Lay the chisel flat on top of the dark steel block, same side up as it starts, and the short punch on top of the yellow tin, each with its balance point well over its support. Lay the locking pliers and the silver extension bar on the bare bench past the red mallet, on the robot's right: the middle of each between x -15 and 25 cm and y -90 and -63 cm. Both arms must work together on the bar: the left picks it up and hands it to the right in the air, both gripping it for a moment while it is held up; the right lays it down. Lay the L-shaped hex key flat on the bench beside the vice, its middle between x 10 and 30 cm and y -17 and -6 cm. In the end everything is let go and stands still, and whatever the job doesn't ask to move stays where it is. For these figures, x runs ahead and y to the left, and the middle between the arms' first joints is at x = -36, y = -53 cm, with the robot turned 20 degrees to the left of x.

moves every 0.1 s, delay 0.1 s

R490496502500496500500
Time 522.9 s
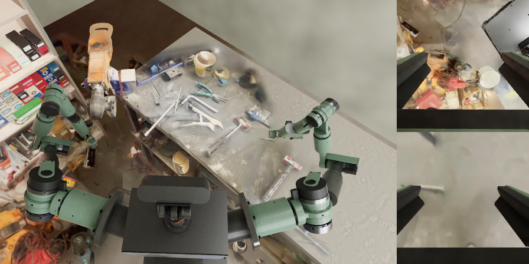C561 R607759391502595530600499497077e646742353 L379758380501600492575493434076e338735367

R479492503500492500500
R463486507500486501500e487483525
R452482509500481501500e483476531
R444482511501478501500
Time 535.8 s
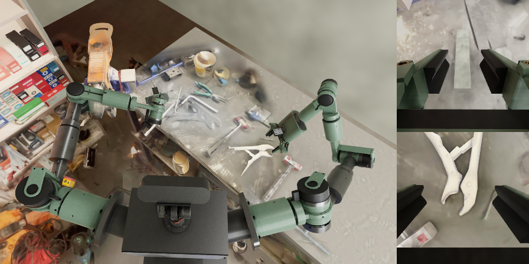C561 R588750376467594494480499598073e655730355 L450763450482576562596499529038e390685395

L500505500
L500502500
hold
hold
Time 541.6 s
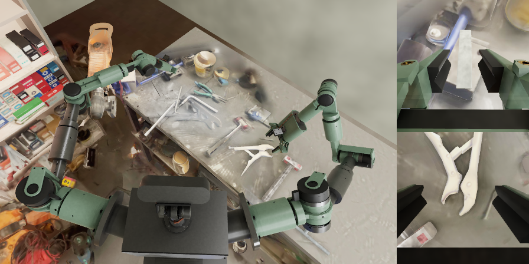C561 R588750376467594494480499598073e655730355 L470755496534577553584500446034e388684395

L511478460490490504500
L514493448487487506500
L516500442486487506500
L515500442486486506500
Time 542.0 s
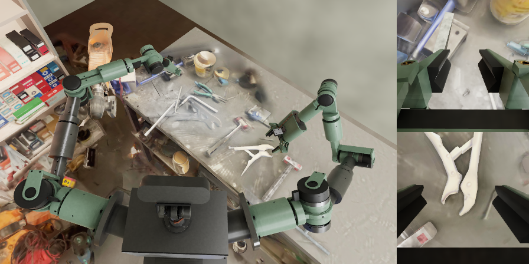C561 R588750376467594494480499598073e655730355 L474748477521587545592497462034e394673394

L514500448487488506500
L514499454489489505500
L510500466492492503500
L506500477494495502500
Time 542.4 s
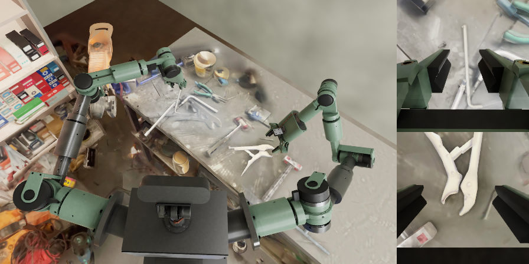C561 R588750376467594494480499598073e655730355 L479749454506595530598500480034e406668391

L504500487496497501500
L502499492498498501500
L501500496
hold
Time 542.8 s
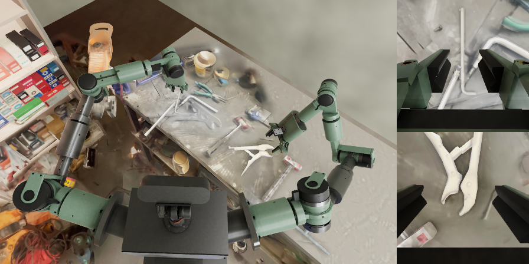C561 R588750376467594494480499598073e655730355 L480749451504596526599500483034e409667390

hold
hold
L499508504500500500496
L499517507
L499525509500500500488
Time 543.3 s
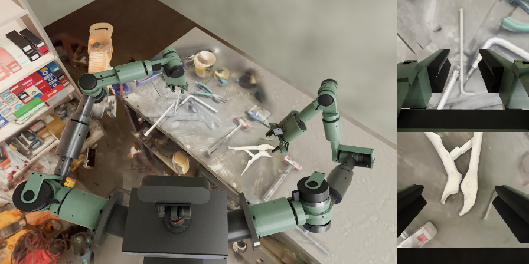C561 R588750376467594494480499598073e655730355 L480750451504596526599500484033e410668391

L499530510500500500490
L499527507500500500491
L499522503
L500516501
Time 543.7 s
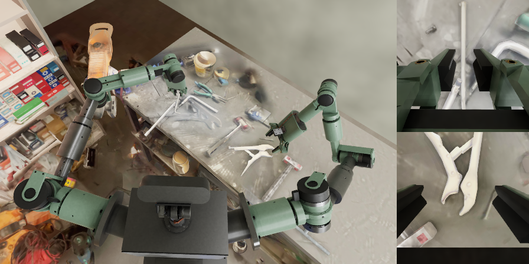C561 R588750376467594494480499598073e655730355 L480761455504596526599500484021e411675391

L500512501
L500509500
L500507500
L500505500
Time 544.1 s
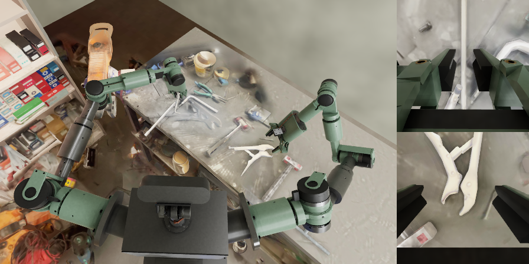C561 R588750376467594494480499598073e655730355 L480765455504596526599500484021e411677392

L500505500
L500503500
hold
hold
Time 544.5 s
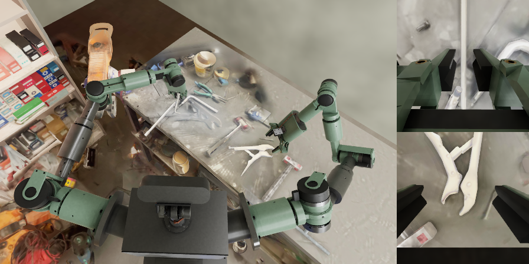C561 R588750376467594494480499598073e655730355 L480766455504596526599500484021e411678392

hold
L500500500500500500479
L500500500500500500479
L500500500500500500488
L500499500500500500494
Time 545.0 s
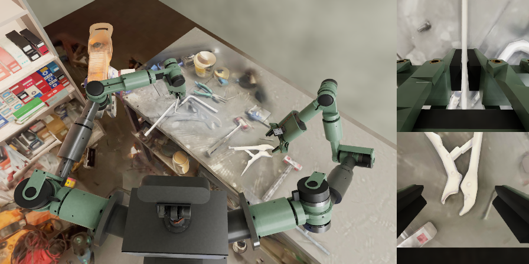C561 R588750376467594494480499598073e655730355 L480766455504596526599500484006e411678392

L500500500500500500494
L500500500500500500494
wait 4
L499490500
L499479500
L484474503500508500494
L470472506500515500494
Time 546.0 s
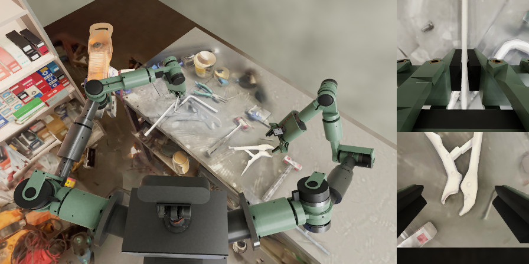C561 R588750376467594494480499598073e655730355 L479762454505597526598500480006e408676392

L455484509500519500494
L450495510500522500494
L450502510499521500494
L454505509499519500494
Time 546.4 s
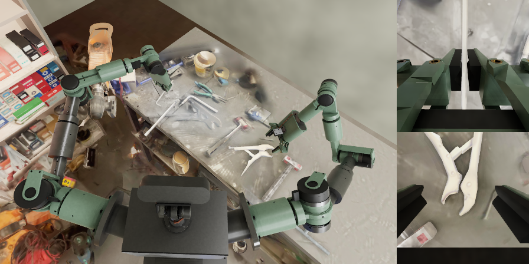C561 R588750376467594494480499598073e655730355 L460756459511597524588502452006e389674394

L468512506500513499494
L480517503500507499494
L490517501500504500494
L496514501
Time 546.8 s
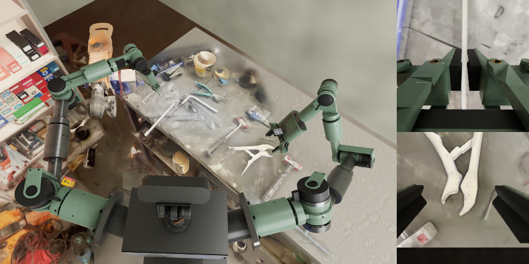C561 R588750376467594494480499598073e655730355 L449761462516597521578501437006e377678394

L499511500
L500508500
L500506500
L500504500
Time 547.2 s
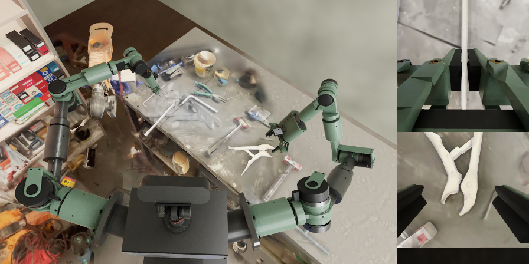C561 R588750376467594494480499598073e655730355 L449765462516597520577500436006e376681394

L500502500500500500518
L500501500500500500518
L500500500500500500516
L499500500500500500506
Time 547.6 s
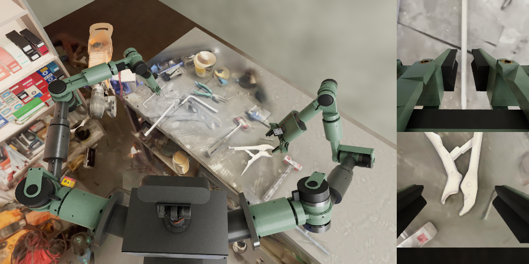C561 R588750376467594494480499598073e655730355 L449765462516596521577500436019e376681394

hold
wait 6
L500488501
L501476500
L501467485500499500505
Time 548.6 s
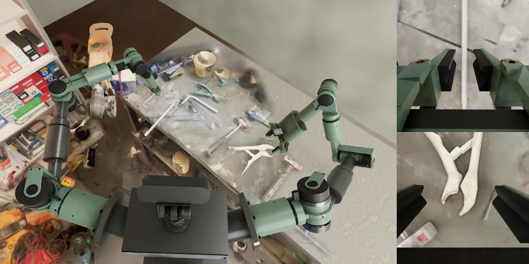C561 R588750376467594494480499598073e655730355 L448764461516597520577501436021e375680394

L502461470501498499505
L503476452502498499510
L504492440503498499508
L504497436503498498512
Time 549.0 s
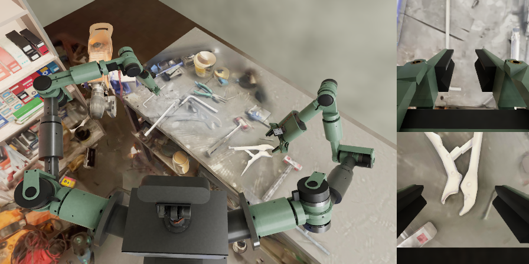C561 R588750376467594494480499598073e655730355 L450751446517596523580500440027e367672391

L503498436503498498508
L503498439503498499511
L503498442503498499508
L502498456502499499508
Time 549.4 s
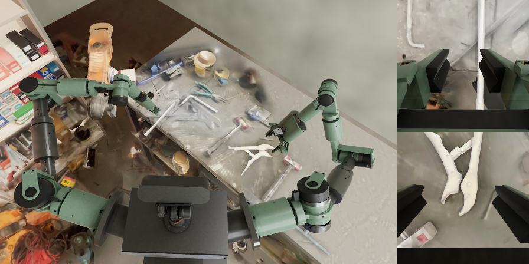C561 R588750376467594494480499598073e655730355 L451752419518595527583500444037e359671389

L502498469501499499506
L501499482501499500505
L501500489
L500500495e501507502
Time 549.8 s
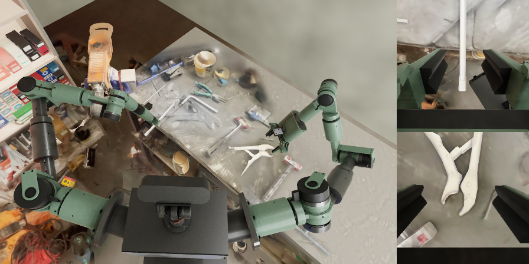C561 R588750376467594494480499598073e655730355 L451751407519594528583500445043e358671389

Le499507501
hold
hold
hold
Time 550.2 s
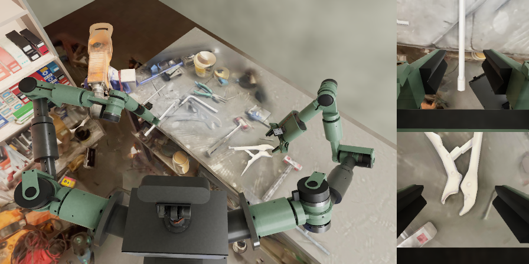C561 R588750376467594494480499598073e655730355 L451750407519594529583500445043e358672389

L500510503500500500495
L501521506500501499495
L500527506500501499491
L500527505500501500494
L500522502
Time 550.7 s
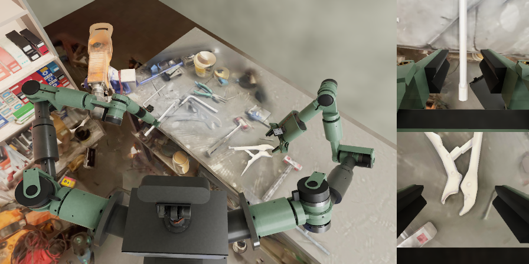C561 R588750376467594494480499598073e655730355 L451760409520594529582500443034e358678389

L500517500e500520501
L500512500e500519501
L500509500
L500506500
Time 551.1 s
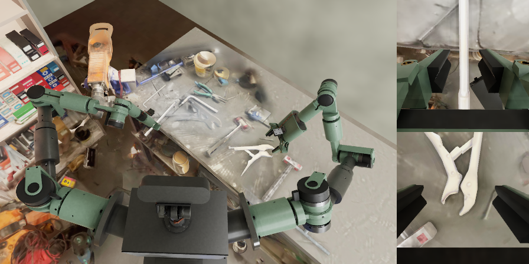C561 R588750376467594494480499598073e655730355 L451765408520594529582500443034e358684390

L500505500
L500503500
hold
hold
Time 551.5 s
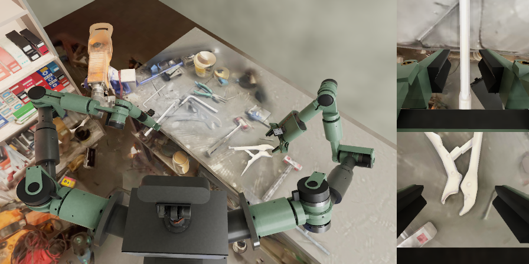C561 R588750376467594494480499598073e655730355 L451766409520594529582501443034e358685390

hold
L500500500500500500465
L500500500500500500465
L500500500500500500476
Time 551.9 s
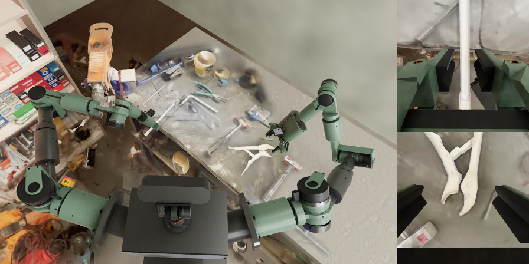C561 R588750376467594494480499598073e655730355 L451766409520594529582501443017e358685390

L500500500500500500490
L500500500500500500490
L500500500500500500490
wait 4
R495498502500501500500 L500489500
R490497505500502501500 L500477500
R483495509500504501494 L505462499500502500490
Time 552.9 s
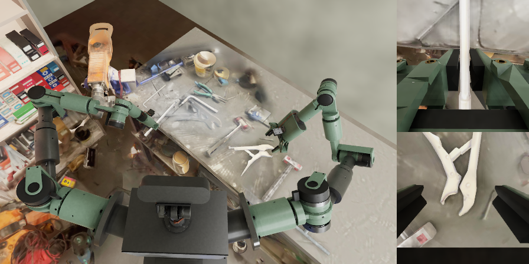C561 R587750376467594494481499598073e654730356 L451765408519594528582500443011e358683390

R477493510500505501494 L511451499500504500490
R470491513500506502488 L534463496500513499490
R466490516500507502492 L555479493500521499490e538495511
R464489517500508502488 L563490490500523500490e547502512
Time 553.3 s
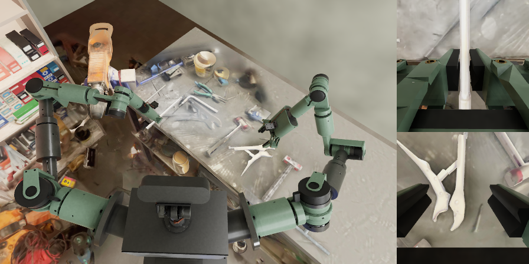C561 R577747381465593497489500599063e646729363 L461749407523594526573501432011e365674391

R463489517500508503493 L563496489500523500490
R467490516500507502490 L563498489500524500490
R470491514500506502495 L564497490500524499490
R476493511500504502493e472502512 L564497489500524499490
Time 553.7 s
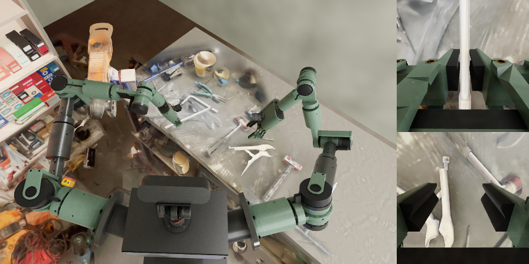C561 R563742389461592501501500600050e635728371 L487748402530594516544501410011e385676394

R482494508500504501500e474503509 L563498489499524500490
R487496505500503500500 L560498489499522500490
R491497504500502500500 L557498490500520500490
R494498503 L544498492500516500490
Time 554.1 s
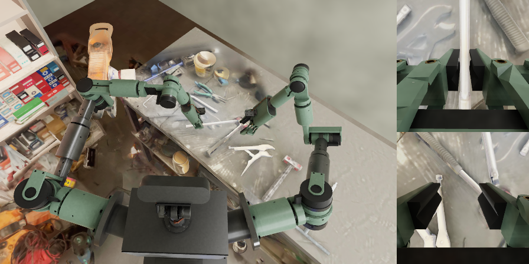C561 R556740392460592503506500600044e627728375 L512747398534594504511501401011e406676392

R496499502 L531498493500511500490
R498500501 L519499495500507500490
Re493505499 L511500497499504500490
Re494505499 L505500499
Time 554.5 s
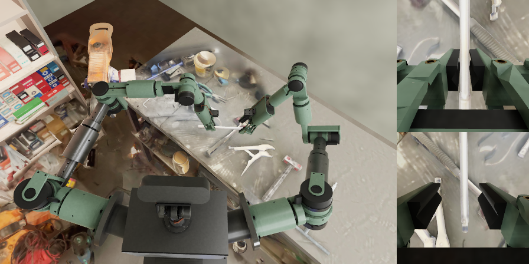C561 R554740393460592503507500600044e626727376 L524747395534594499495501400011e419676389

hold
hold
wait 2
R492507501501500501492
R483514503501500501492
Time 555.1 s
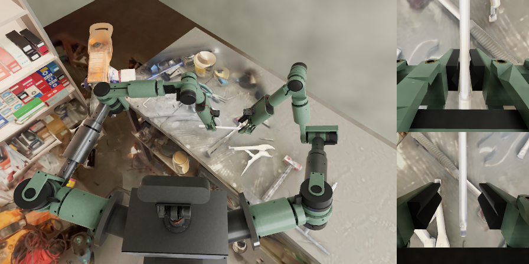C561 R553740393460592503507500600043e623728376 L525747395534594498494500400011e420677389

R481516503500501500489
R482515502
R488510501e485512497
R494506500e487511497
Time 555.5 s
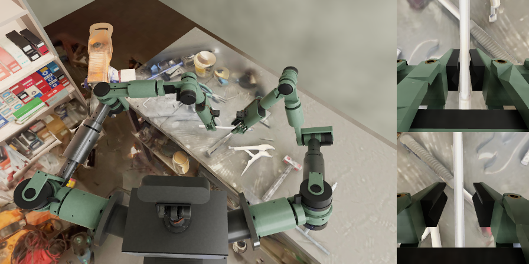C561 R547746394460591504508499600031e620732375 L525747395534594498494500400011e420677389

R497503500500500501469
R499501500500500501469
R500500500500500500481
R500500500500500500490
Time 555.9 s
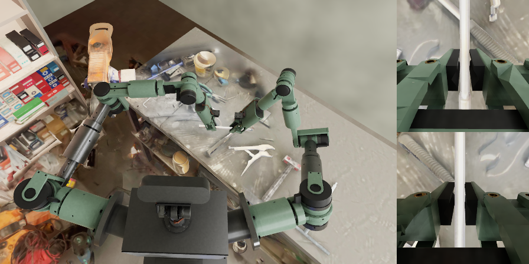C561 R545748394459591503507499600011e618735374 L525747395534594498493501400011e420677389

R500500500500500500490
R500500501500500500490
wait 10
L500500500500500500523
L500500500501500500523
L500500500501501500521
L500500501500501500508
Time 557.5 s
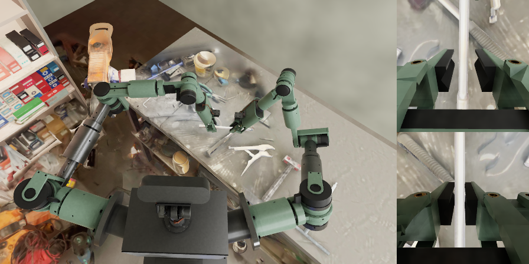C561 R546748394460591504507499600011e618735374 L525746395534594498495500400028e420677389

hold
hold
hold
L496489500
L492477500
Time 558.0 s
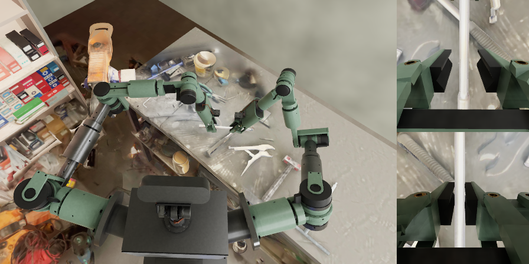C561 R546748394460591504507499600011e618735374 L525745395534594498494500400031e419676389

R512501499 L476474501
R524502499 L462477501
R541503500e529505487 L465486503
R554503500e539504482 L473493502
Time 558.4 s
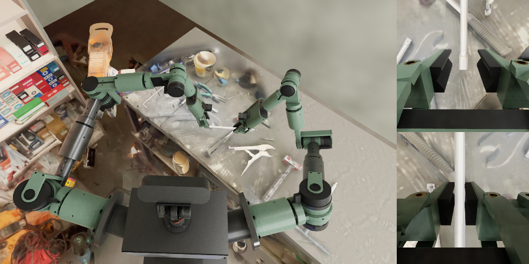C561 R552748394459591504507499600011e623735372 L514736396534594499494501400031e411671391

R562504500 L483497502
R565504500 L491499501
R567504499 L496499500
R567504499499502499490 L499500500
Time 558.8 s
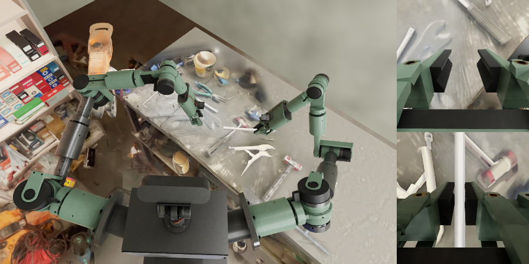C561 R578750393459591504506499600011e642736361 L508734397535594499494501400031e404671392

R566504499
R566504499
R563507499e543487461
R559511499
